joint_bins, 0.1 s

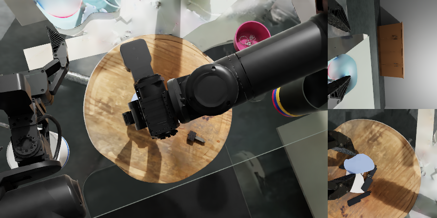R joints -58 -14 108 -95 -136 -5 -72, 265 41 80, 8 -4 -100, 1 -100 4, 45. L joints 20 8 1 -108 5 7 -5, 485 232 219, 96 -11 -24, -12 -99 -1, 95. Camera 203 141 867, 7 -18 -98, -32 -94 15

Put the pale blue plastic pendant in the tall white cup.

123 123 131 120 133 135 133 103 128 128 128 128 128 128 128 255
